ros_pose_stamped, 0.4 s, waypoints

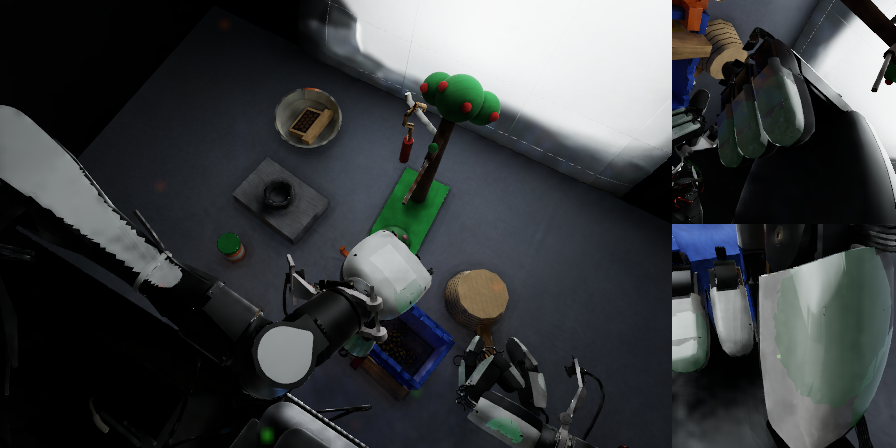R 374 -156 49, 67 31 -68, 43 -90 1, 32, tips 34 100 73, 35 44 78, 22 75 8, 38 73 -4, 53 71 -16. L 313 16 140, -9 -42 -90, 98 -21 0, 89, tips 21 -130 81, 22 -16 85, 19 -74 16, 36 -73 4, 52 -73 -8. Camera 186 16 740, 32 19 -93, 51 -86 0
right_pose: {position: {x: 0.3738, y: -0.1562, z: 0.0492}, orientation: {x: -0.893, y: -0.204, z: -0.392, w: 0.086}}
right_gripper: {position: 0.0318}
right_thumb: {thumb_x: 0.0340, thumb_y: 0.1005, thumb_z: 0.0728}
right_index: {index_x: 0.0348, index_y: 0.0439, index_z: 0.0782}
right_middle: {middle_x: 0.0218, middle_y: 0.0750, middle_z: 0.0083}
right_ring: {ring_x: 0.0381, ring_y: 0.0727, ring_z: -0.0044}
right_little: {little_x: 0.0533, little_y: 0.0707, little_z: -0.0162}
left_pose: {position: {x: 0.3134, y: 0.0158, z: 0.1404}, orientation: {x: 0.758, y: 0.614, z: -0.174, w: 0.138}}
left_gripper: {position: 0.0888}
left_thumb: {thumb_x: 0.0209, thumb_y: -0.1298, thumb_z: 0.0806}
left_index: {index_x: 0.0220, index_y: -0.0160, index_z: 0.0848}
left_middle: {middle_x: 0.0190, middle_y: -0.0737, middle_z: 0.0160}
left_ring: {ring_x: 0.0355, ring_y: -0.0734, ring_z: 0.0043}
left_little: {little_x: 0.0516, little_y: -0.0732, little_z: -0.0075}

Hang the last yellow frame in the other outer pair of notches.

right_pose: {position: {x: 0.3720, y: -0.1541, z: 0.0475}, orientation: {x: -0.893, y: -0.206, z: -0.390, w: 0.087}}
right_gripper: {position: 0.0381}
right_thumb: {thumb_x: 0.0340, thumb_y: 0.1004, thumb_z: 0.0728}
right_index: {index_x: 0.0348, index_y: 0.0448, index_z: 0.0780}
left_pose: {position: {x: 0.3272, y: 0.0663, z: 0.1551}, orientation: {x: 0.751, y: 0.614, z: -0.185, w: 0.155}}
left_gripper: {position: 0.0945}
left_index: {index_x: 0.0221, index_y: -0.0164, index_z: 0.0849}
